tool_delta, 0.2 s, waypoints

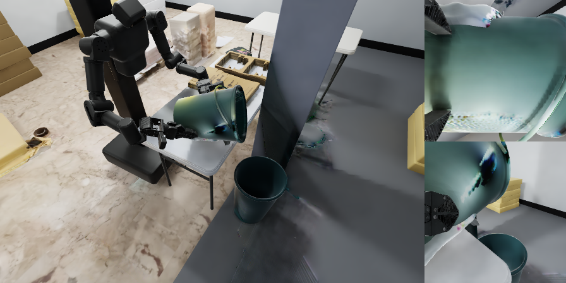R -98 825 773, 90 41 16, -39 91 -14, 0. L -34 815 1007, 10 -5 -99, -26 -97 2, 108. Camera 1010, -1 75 66, 100 1 0

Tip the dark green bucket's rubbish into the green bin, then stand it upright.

R486490500503497499500 L498518518500502482500
